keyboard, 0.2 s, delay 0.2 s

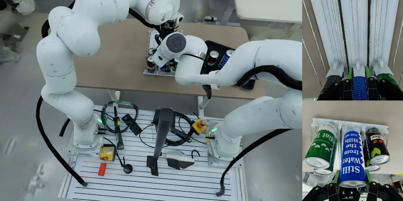R 80 739 644, -2 82 57, -100 0 -4, 54. L 93 808 750, -1 100 -7, 100 0 -8, 29. Camera 907, 1 90 43, 100 -1 0

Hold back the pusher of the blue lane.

R> x41
